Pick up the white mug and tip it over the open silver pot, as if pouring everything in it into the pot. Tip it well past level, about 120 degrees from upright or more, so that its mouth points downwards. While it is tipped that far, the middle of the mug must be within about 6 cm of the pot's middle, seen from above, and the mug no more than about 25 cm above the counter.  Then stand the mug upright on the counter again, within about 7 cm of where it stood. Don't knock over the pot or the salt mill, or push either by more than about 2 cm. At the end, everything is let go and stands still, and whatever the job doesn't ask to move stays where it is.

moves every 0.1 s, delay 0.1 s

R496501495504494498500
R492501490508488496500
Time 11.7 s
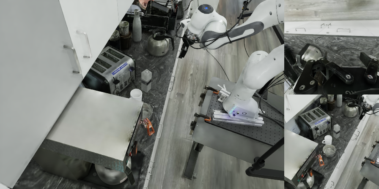C550 R563696499487595527469522408088e674599429

R486503481514478493500
R481504476519471491500
R476505471523465489500
R474506469525462488500
R472508468526460487500
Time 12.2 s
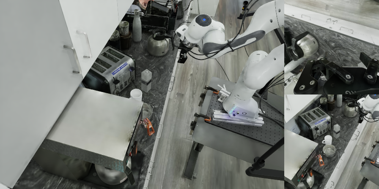C550 R556697490485589544504545411088e672599428

R471509468526459487500
R470510468526458486500
R469510467526458486500
R469511468526458486500
R468512468527458486500
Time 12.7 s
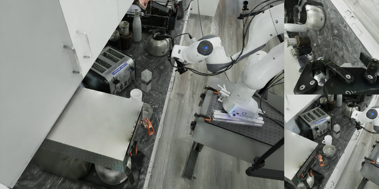C550 R545700476471574561552566446088e667598425

R468513470527459486500
R467515470526460486500
R465516469525460486500
R462516467525461486500
R459517466524461487500
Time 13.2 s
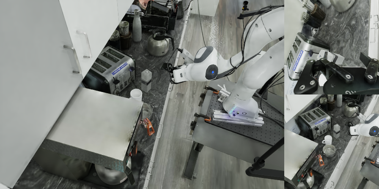C550 R535705464449558564578562507088e658597424

R457518465524461487500
R456520465524461487500
R456521466524462487500
R455523466525461487500
R455524466526461487500
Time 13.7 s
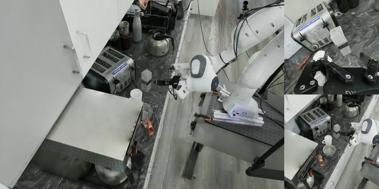C550 R523712450428549549568537563088e645596430

R456525467525463487500
R458525468524464488500
R462522473520470489500
R466519478517474491500
R475513487511483494500
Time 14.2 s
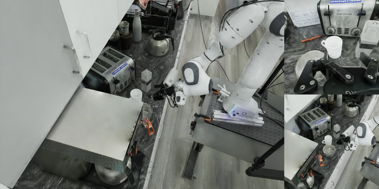C550 R511720439418549529537506593088e631598439

R483507493506490497500
R490503498503496499500
R493500500502498500500
R494498501
R495497502
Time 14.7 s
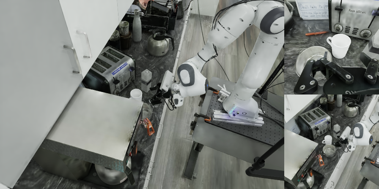C550 R508722437418551525530501595088e626599443

R495498502
R497499502
hold
hold
hold
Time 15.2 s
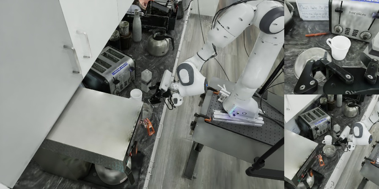C550 R507722437417550525529500596088e625599443

hold
hold
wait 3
R486505505500498498500
R473510510499497497500
R461519513499497496500
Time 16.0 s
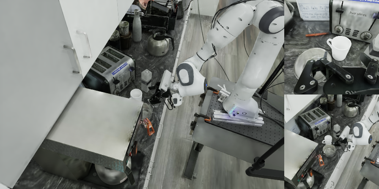C550 R504721438416549524528499596088e622601446

R455528515498497495500
R461531511498498495500
R468530507498498496500
R479523503498499497500
R487515501
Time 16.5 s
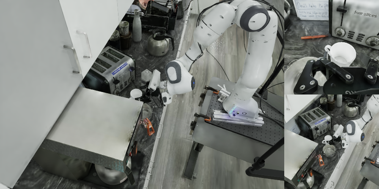C550 R492729442418552522526500597088e612606455

R493508500
R497504500
R499502500
hold
R500502500501499499495
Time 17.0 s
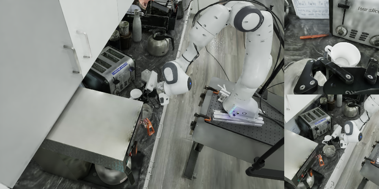C550 R490730443418553522526500597088e609609457

R500501499500499499495
R500501498
R500500498
R501500498
hold
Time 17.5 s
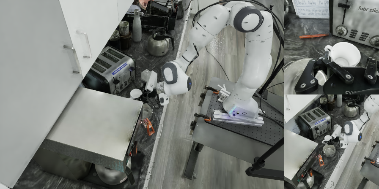C550 R490731442418553522525500597083e609609457

hold
hold
hold
hold
R500499500500500500460
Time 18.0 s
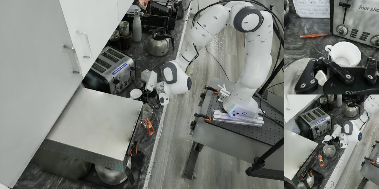C550 R490731442418553521525500597083e609609457

R500499501500500500460
R500499501500500500460
R501500501500501500460
R500500501500501501460
R500500501500501501460
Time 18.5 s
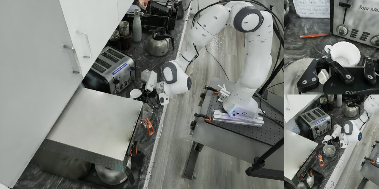C550 R490731442418554521525500597072e609608456

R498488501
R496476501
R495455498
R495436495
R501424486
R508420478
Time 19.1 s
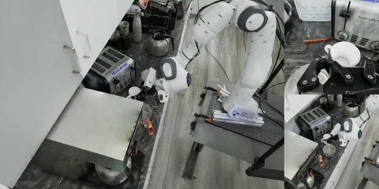C550 R487719440418554520525502597072e614605452

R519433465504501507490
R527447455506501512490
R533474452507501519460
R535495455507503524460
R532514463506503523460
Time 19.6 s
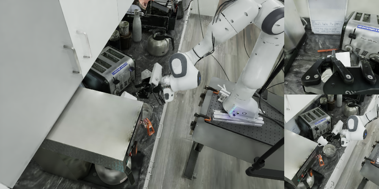C550 R492701424411540522524500597042e627599441

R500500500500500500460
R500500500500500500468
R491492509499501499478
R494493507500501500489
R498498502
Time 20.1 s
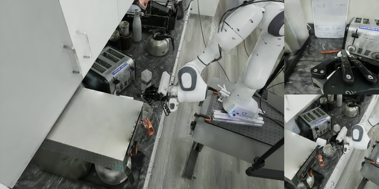C550 R495702420408533523525501597000e628599438

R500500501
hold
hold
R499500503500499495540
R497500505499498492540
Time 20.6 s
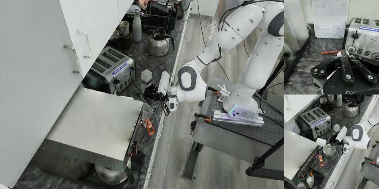C550 R495703420409534522524500597004e628599439

R493501509497498487540
R491501512496499484540
R489504514495499481540
R487506513494498479540
R485511512494497478540
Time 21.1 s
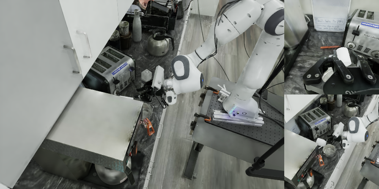C550 R493702424417552518521499598053e627599441

R483516511493496477535
R484521509493496478526
R487521506494497483516
R488522505495497483506
R492520503496497487500
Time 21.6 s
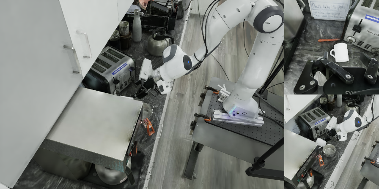C550 R488705429431572512518501598089e622601447

R491522504495496484500
R491525506494496480500
R489530507493496477500
R488534508492495474500
R488536505492495475500
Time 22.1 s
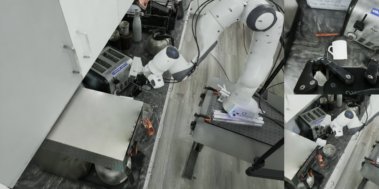C550 R484710433447585506515502599089e616604454

R488537502491495475500
R489534499491495478500
R491531495491496481500
R495524492492497486500
R500518490494498490500e483520520
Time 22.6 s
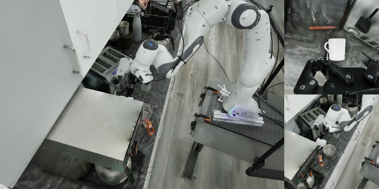C550 R479718438466594500512505599089e607612464

R504513489496498493500e490513514
R506510489497498494500
R507509492498499495500
R508509494499499495500
R506508495499499496500
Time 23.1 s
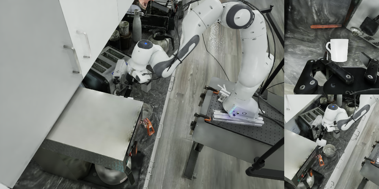C550 R479720436470595496512508599089e604615467

R504505497
R502503499
hold
hold
hold
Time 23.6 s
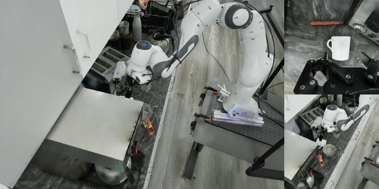C550 R480722435473596495511508599089e603617468

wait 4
R497510500501500501500
R493521499
R489532499502500502500
R485540497501500503500
R482542496500501503500
R481542495500502503500
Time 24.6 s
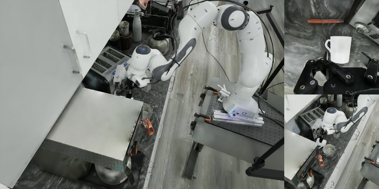C550 R479731435473596497508506599089e600620469

R482535496500502503500
R483528496500502503500e481522502
R486518497499503503500e486516502
R488512498499503503500
R490507498499503503500
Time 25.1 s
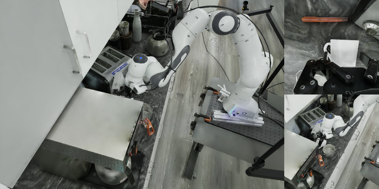C550 R476740435473596496508506599089e594626470

R492504498500502503500
R493502497500502503500
R494502497500502503500
R494502497500502502495
R495502497500502502495
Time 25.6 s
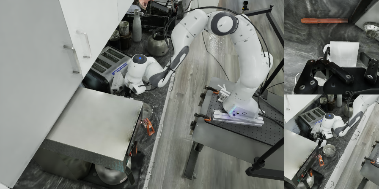C550 R475741435472596496508507599087e593628471

R496503498
R497503499
R498502500
hold
hold
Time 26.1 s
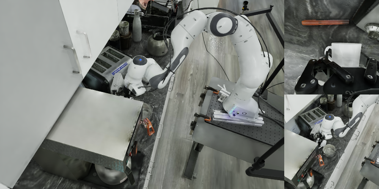C550 R474742434471596497510507599083e592628470

hold
hold
hold
R501500500500500500460
R501500500500500500460
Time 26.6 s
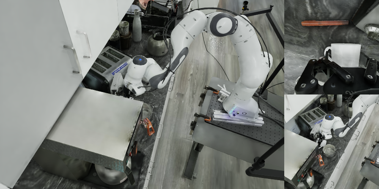C550 R474741434470595497510507599080e592628470

R501500500500500500460
R501500500500500500460
R501500500500500500460
R501500500500500500460
R501489499
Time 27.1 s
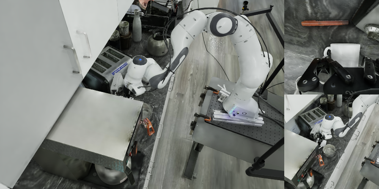C550 R474741434470595497510507599070e593627469

R501478499
R501460496502501507490
R502442493503502514490
R507435488505503521490
R515436485507504524490
R523446483509505525490
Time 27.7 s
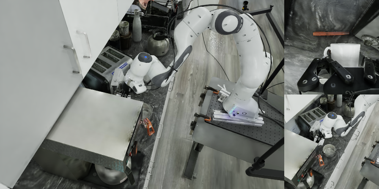C550 R470726429453588498510507599070e597621465

R525455483509505524490
R522465487507505518490
R519469487505505517490
R514473492504504514490
R514474489504504517490
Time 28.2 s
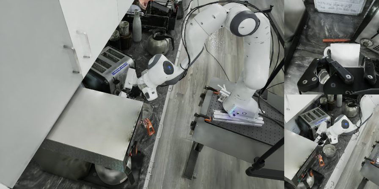C550 R475716421432573507512502599070e605611452

R511477491503504514490
R513476485504505518490
R515474479506506523490
R518474471507507528490
R522474463507506530490
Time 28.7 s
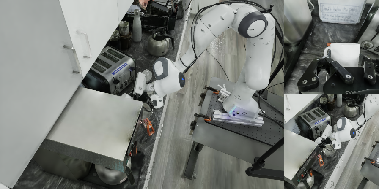C550 R479713413418556512515500599070e608608445

R525477460507506531490
R527481460507505532490
R528488461507505532490
R529495460506505531490
R528508459506504530490
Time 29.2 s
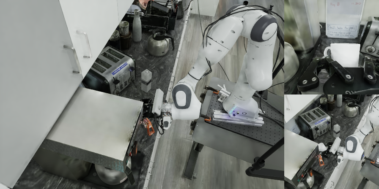C550 R488711396405521521521498598070e607609434

R526518458506504529490
R522529464505504524490
R517537470503504519490
R508536481502503512490e463550470
R500531490501503508490e473541476
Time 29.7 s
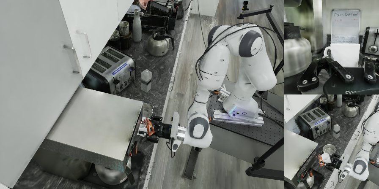C550 R499723381403495523523499597070e594622424

R495520497501503506490
R494511500501503505490
R494505501501503505490
R495502502501503505490
R496501502501502504490
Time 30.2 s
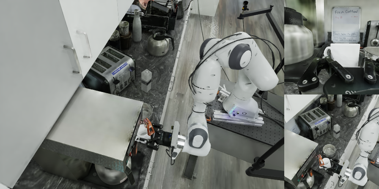C550 R499731380403492524524500597070e588632419

R498501503501502503490
R498501503
R499501504
R499501504
R499501504
R499501504
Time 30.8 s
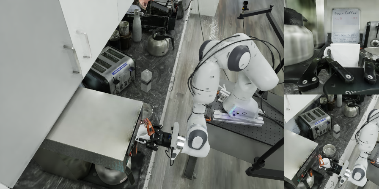C550 R499731380404490524525500597070e587633418

R499501503
R499501503
R500501502
hold
hold
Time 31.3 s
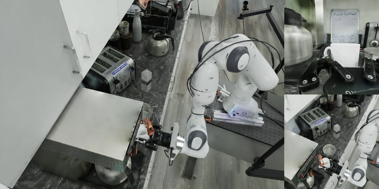C550 R498731380404489525526500597070e586634418

hold
R501501501500500499519
R501501501500500499519
R501501501500500499519
R500499500500500499511
R500496499
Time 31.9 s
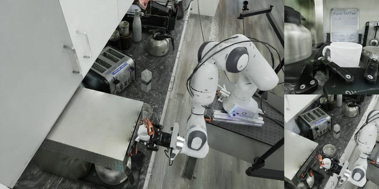C550 R499732381404489525526499597089e586635418

R499495499
R499495499
R499495499
R500495499
R500496499
R501497500
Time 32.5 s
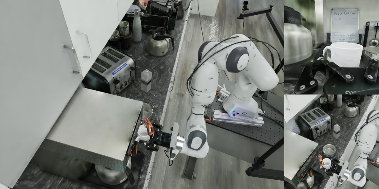C550 R498731380404489525525499597089e586634418

hold
R504500500499498495500
R507501500499497491500
R511499500499494485500
R514496501499492481500
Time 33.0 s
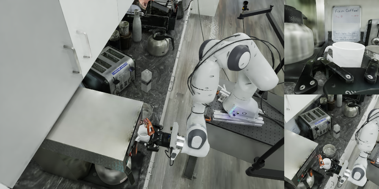C550 R499733379403497522522500597089e589630420

R516493502500490477500
R517490504500489475500
R518489505500488473500
R518488505500488473500
R517489506501488475500
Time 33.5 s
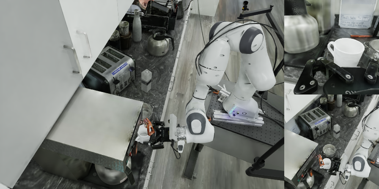C550 R503733377405531507507500600089e599616430

R515490505501489477500
R512493505501491481500
R508495504501492484500
R503497502501495490500
R499498500501497495500
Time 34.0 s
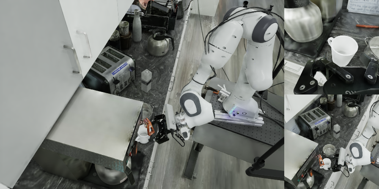C550 R508730379416554496495501600089e609607435

R497499499
R496500498
R495500499
R495499500
R495500500
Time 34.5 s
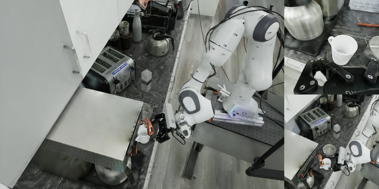C550 R508730379417555495494500600089e611606436

R496500500
R497502500
R498503499
R499503499
R500503499
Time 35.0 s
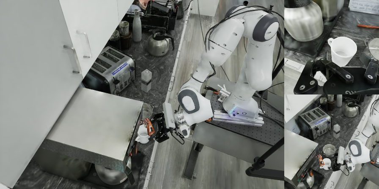C550 R507730379417555495494500600089e610606436

R500502499
hold
hold
hold
hold
